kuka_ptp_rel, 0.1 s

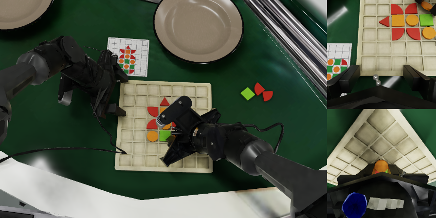R joints 39 103 -46 26 16 -35, 267 -46 22, 26 33 -91, -78 63 1, 24. L joints -15 115 -65 -43 43 -80, 347 99 21, 8 -49 -87, -99 -10 -3, 76. Camera -7 -1 865, 37 0 -93, 12 -99 5

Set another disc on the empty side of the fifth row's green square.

R: PTP_REL {A1 -0.47, A2 0.12, A3 0.03, A4 -0.23, A5 -0.26, A6 0.32}
R: GRIP(11.2)
L: GRIP(75.9)
